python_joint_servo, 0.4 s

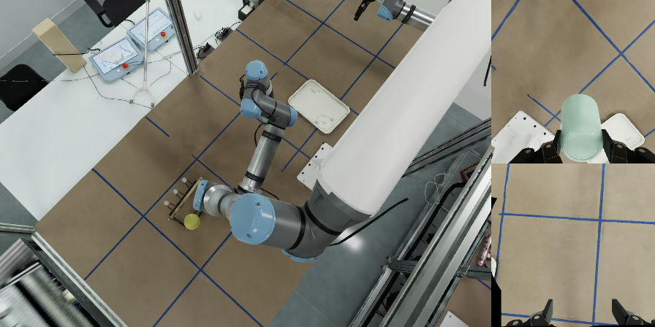R joints 84 -107 117 -89 134 8, 387 -731 252, 5 3 -100, 6 -100 -3, 88. L joints -41 -141 -107 -65 -132 -107, 400 44 307, -18 -18 -97, 69 -72 0, 60. Camera 102 594 1463, 18 -23 -96, -78 -63 0
right.servo_j([1.473, -1.860, 2.036, -1.555, 2.339, 0.136])
right.gripper.move(0.088)
left.servo_j([-0.715, -2.461, -1.863, -1.141, -2.295, -1.862])
left.gripper.move(0.060)

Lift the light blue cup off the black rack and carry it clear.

left.servo_j([-0.709, -2.479, -1.851, -1.137, -2.297, -1.870])
left.gripper.move(0.019)
